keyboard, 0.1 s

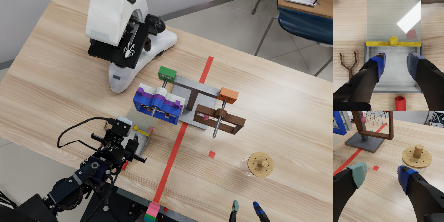R 196 649 -61, -3 25 97, 100 1 3, 42. L -108 747 132, 28 77 58, 90 -1 -43, 29. Camera 820, 0 96 26, 100 0 0

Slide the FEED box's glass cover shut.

R> x1 L> f1 w1
